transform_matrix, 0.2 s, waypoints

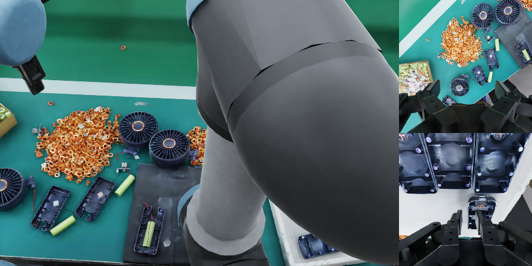R 204 -360 53, -17 56 -81, -96 -29 0, 21. L 333 194 302, -1 0 -100, -67 -75 1, 85. Camera -114 -116 838, 54 3 -84, 5 -100 0
right matrix: 0.237 -0.957 -0.169 0.204 -0.773 -0.291 0.564 -0.360 -0.588 -0.003 -0.809 0.053; gripper: 0.021
left matrix: 0.746 -0.666 -0.015 0.333 -0.666 -0.746 0.000 0.194 -0.011 0.010 -1.000 0.302; gripper: 0.085

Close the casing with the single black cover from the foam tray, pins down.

right matrix: 0.234 -0.957 -0.171 0.204 -0.773 -0.290 0.564 -0.358 -0.589 0.000 -0.808 0.048
